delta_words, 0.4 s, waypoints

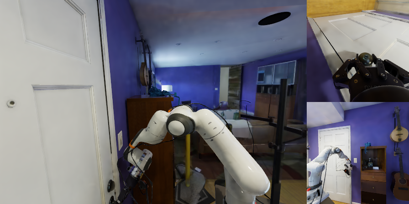R -233 695 636, -52 65 -55, -3 -66 -75, 53. Camera 108, 0 14 99, 100 4 0

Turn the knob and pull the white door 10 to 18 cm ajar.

R left 1 down 1 away 3 tipaway 23 tipright 1 close 41
